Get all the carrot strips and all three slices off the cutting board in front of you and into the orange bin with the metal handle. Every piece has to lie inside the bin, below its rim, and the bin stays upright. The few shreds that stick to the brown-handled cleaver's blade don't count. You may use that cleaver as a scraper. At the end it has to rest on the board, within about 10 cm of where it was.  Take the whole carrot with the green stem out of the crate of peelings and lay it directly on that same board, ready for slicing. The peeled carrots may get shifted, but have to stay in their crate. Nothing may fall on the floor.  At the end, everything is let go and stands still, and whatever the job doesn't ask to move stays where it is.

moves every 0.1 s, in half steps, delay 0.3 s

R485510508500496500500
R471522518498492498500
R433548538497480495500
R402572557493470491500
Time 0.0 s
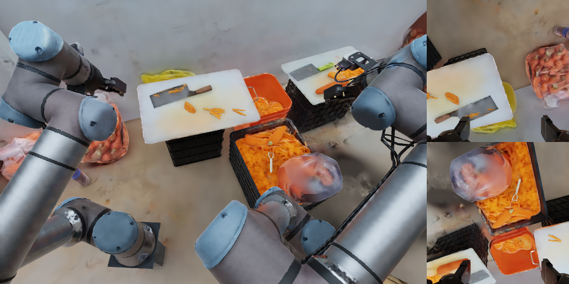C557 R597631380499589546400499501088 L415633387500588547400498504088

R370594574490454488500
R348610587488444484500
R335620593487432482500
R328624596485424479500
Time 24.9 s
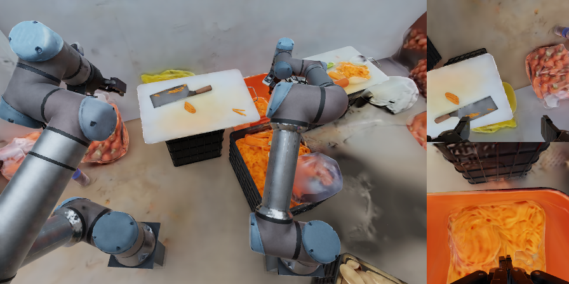C557 R581744492500600501528501404002 L415633387500588547400498504088

R501604494
R501574494
R501548494498500500530
R501530496498500500530
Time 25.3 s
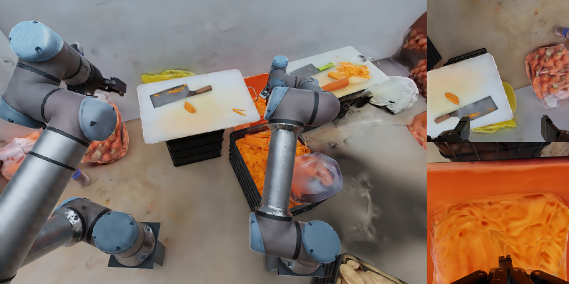C557 R581762492500600501528501404002 L415633387500588547400498504088

R501518496498500500530
R501512496498500500530
R501510496500500500517
R501508496
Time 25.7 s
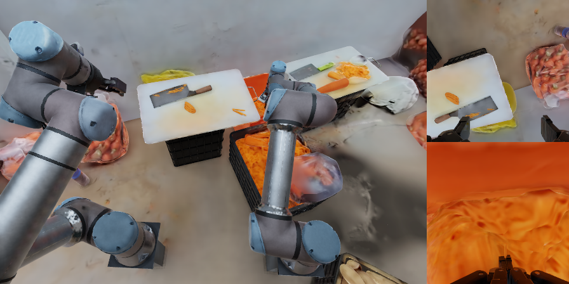C557 R581768492500600500528500404014 L415633387500588547400498504088

R501508496
R501508496
R501504496
hold
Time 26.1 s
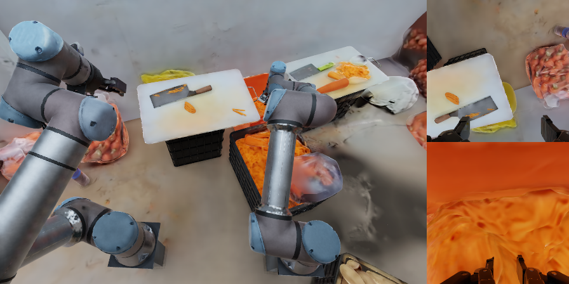C557 R581769492500600501528501404032 L415633387500588547400498504088

hold
hold
hold
R500496502
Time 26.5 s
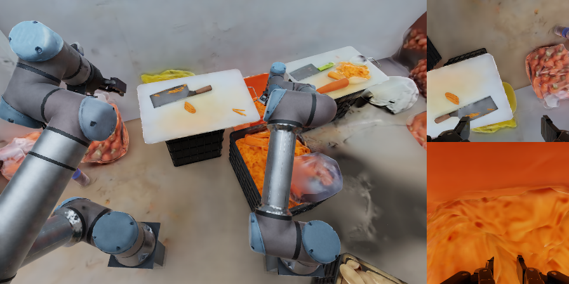C557 R581770491500600500528500404032 L415633387500588547400498504088

R500496502
R500496502
R500496502
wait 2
R500478502
R500460502
R500414502
R500374500
R500336498
R500308498
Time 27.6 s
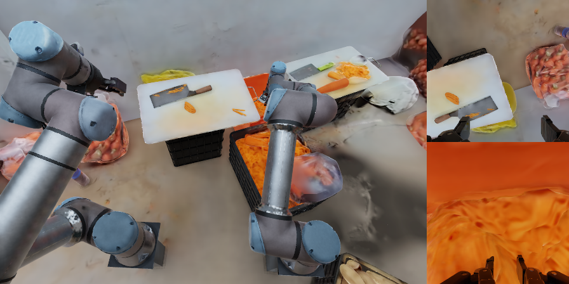C557 R581767491500600500528500404032 L415633387500588547400498504088

R500292498
R500280498
R499276496
R497274493
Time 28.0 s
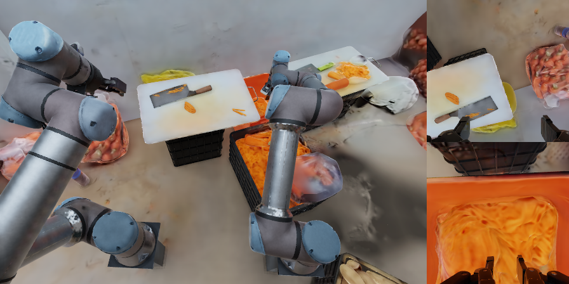C557 R581747491500600500528500404032 L415633387500588547400498504088

R481290479500502500514
R468306462500502500514
R436346431500512502514
R410382406502520502514
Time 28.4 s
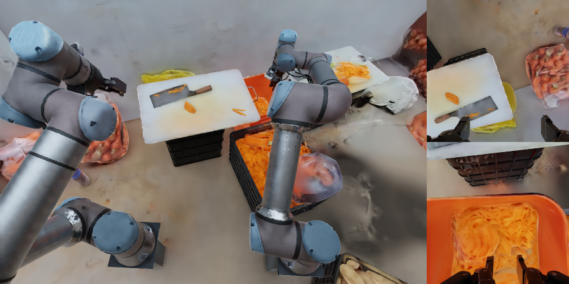C557 R581720491500600500528500404032 L415633387500588547400498504088

R384430378502536502500
R365468356503548505500
R355494345503558505500
R348512337505566505500
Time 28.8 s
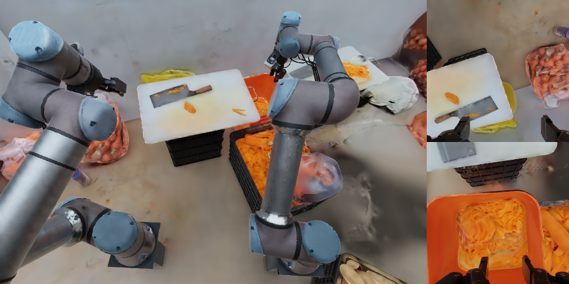C557 R573701483499600501523501403046 L415633387500588547400498504088

R347520333505568505500
R345524333505570505500
R357524343505562505500
R367524357503554505500
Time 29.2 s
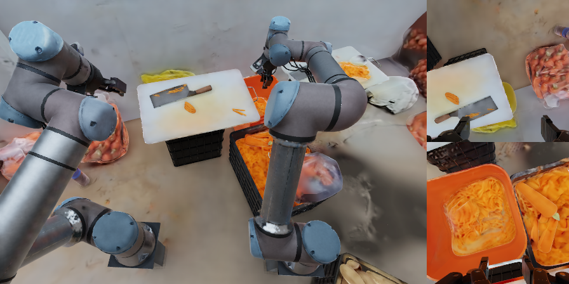C557 R556700465498600503498503400046 L415633387500588547400498504088

R395520384504540503500
R418516410502528502500
R444512436502518500500
R461510455500510500500
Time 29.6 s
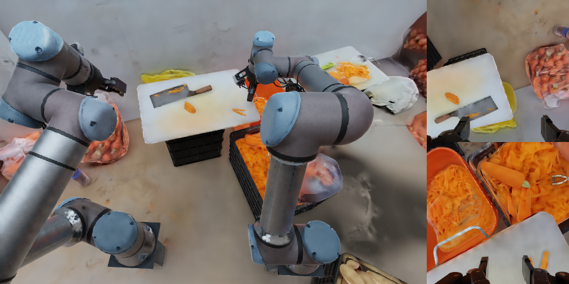C557 R539702447497600506473505404046 L415633387500588547400498504088

R476508474
R486506484
R493506491
R497504495
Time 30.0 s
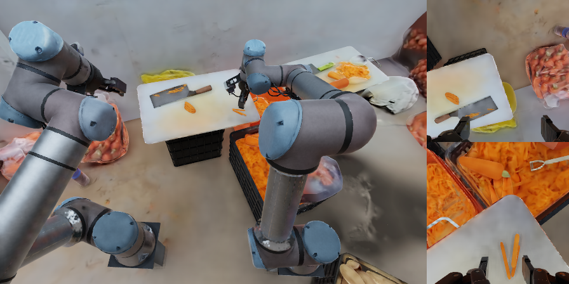C557 R533703439497600507467505406046 L415633387500588547400498504088

R498504498
R498504498
R498504498
hold
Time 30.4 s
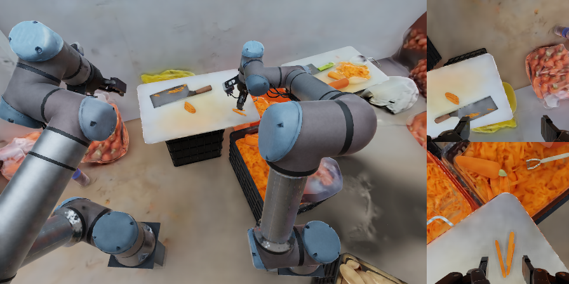C557 R532704438497600507466505406046 L415633387500588547400498504088

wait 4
R500522502
R500542502
R499558504
R499568504
R499558504
R500548502
R500532502
R500520500
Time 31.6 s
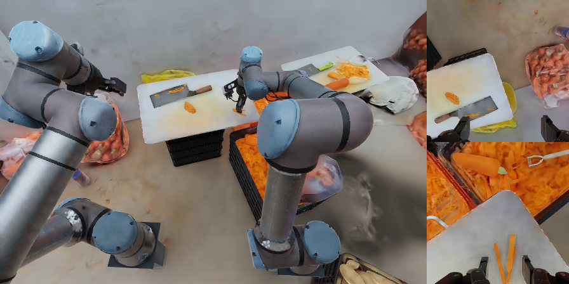C557 R532711439498600506466505406046 L415633387500588547400498504088

R500510500
R500504500
R500502500500500500488
R500500500500500500488
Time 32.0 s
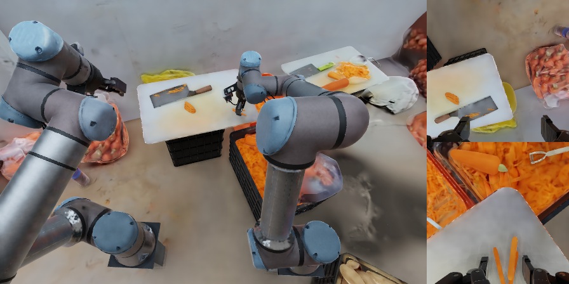C557 R532714439498600506466505406046 L415633387500588547400498504088

R500498500500500500475
R500498500500500500475
R500498500500500500471
R500498500500500500474
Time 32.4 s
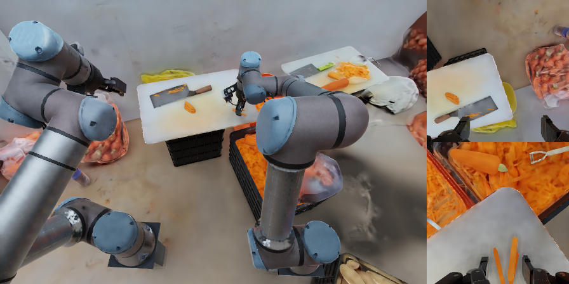C557 R532715439498600506466505406036 L415633387500588547400498504088

R500500500500500500476
R500500500500500500480
R500494498500500500488
R500494498500500500488
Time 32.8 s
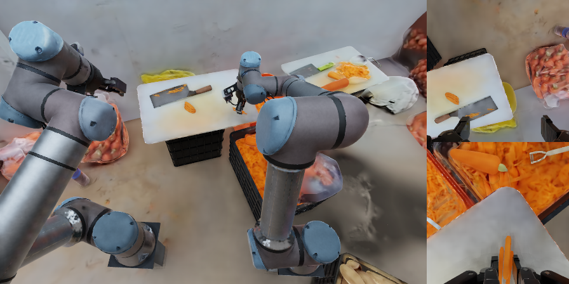C557 R531714439498600506466505406012 L415633387500588547400498504088

R501480496500500500488
R501468496
R501452496
R500440498
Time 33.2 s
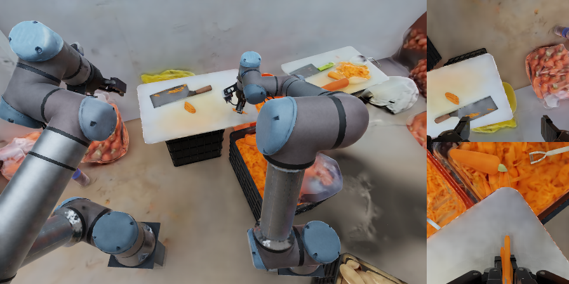C557 R531714438498600506466505406012 L415633387500588547400498504088

R500444498
R502452500
R502466500
R502476502
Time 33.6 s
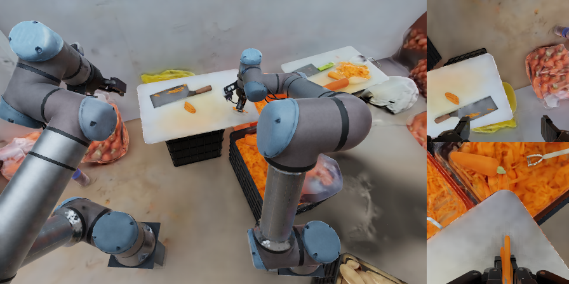C557 R532709438498600506466505406012 L415633387500588547400498504088

R502484502
R502490502
R502492502
R502494502
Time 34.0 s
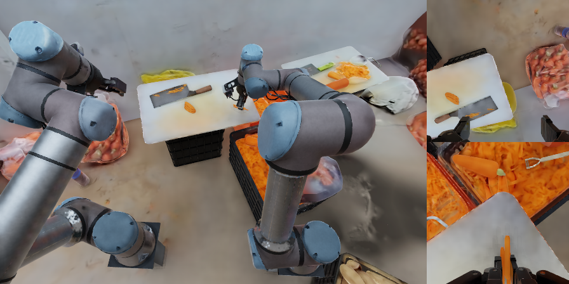C557 R532706438498600506466505406012 L415633387500588547400498504088

R502494502
R500496502
hold
hold
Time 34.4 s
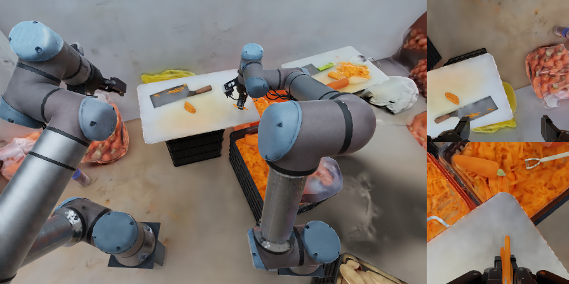C557 R532705438498600506466505406013 L415633387500588547400498504088

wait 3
R503500519
R506498537500496500490
R517494584498486500490
R526494626496476499490
R545492661496462497490
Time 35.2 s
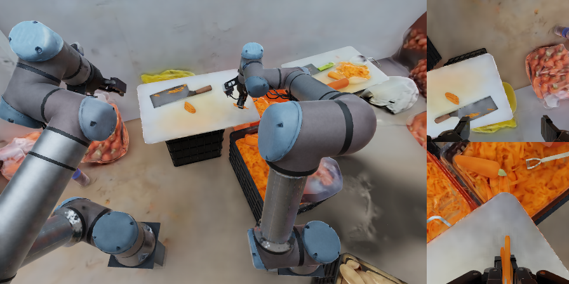C557 R532704439497600507466506406013 L415633387500588547400498504088

R561490686494452497490
R591492689495442495490
R616494685495438495490
R648498662493436495490
